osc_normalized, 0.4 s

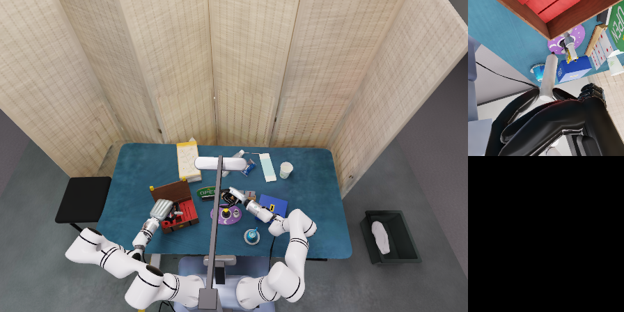R 408 19 204, -44 89 12, 90 42 13, 37, tips -24 100 117, -42 129 139, -43 79 93, -54 79 74, -68 84 61. L 356 230 187, 1 -76 -65, 95 -19 25, 13, tips 28 98 113, 53 113 132, 49 78 87, 63 78 74, 72 83 55. Camera -123 -33 1402, 56 -2 -83, 0 -100 2

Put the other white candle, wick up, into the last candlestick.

[-0.076, 0.132, 0.214, 0.324, 0.112, -0.119, 0.34, 0.000, 0.000, 0.000, 0.000, 0.000, 0.000, 0.000, 0.000, 0.000, 0.000, 0.000, 0.000, 0.000, 0.000, 0.000, 0.027, -0.249, 0.164, -0.409, -0.164, -0.018, 1.00, 0.000, 0.000, 0.000, 0.000, 0.000, 0.000, 0.000, 0.000, 0.000, 0.000, 0.000, 0.000, 0.000, 0.000, 0.000]
